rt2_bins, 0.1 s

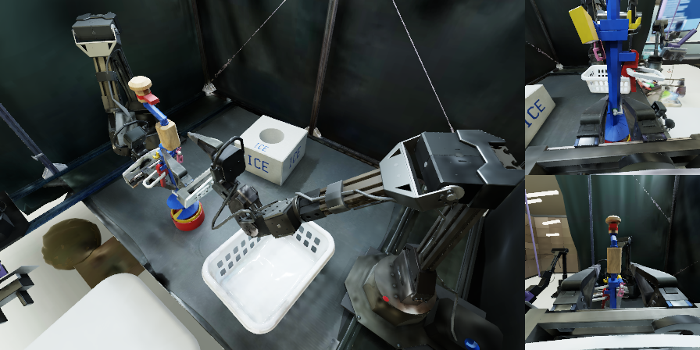R -144 17 328, 2 92 40, 100 -2 1, 57. L -144 87 162, 3 -100 -6, -100 -3 1, 18. Camera -345 -354 654, 54 42 -73, 62 -79 0

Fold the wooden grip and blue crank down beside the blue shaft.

0 128 128 128 128 128 128 14 128 128 128 128 128 128 255
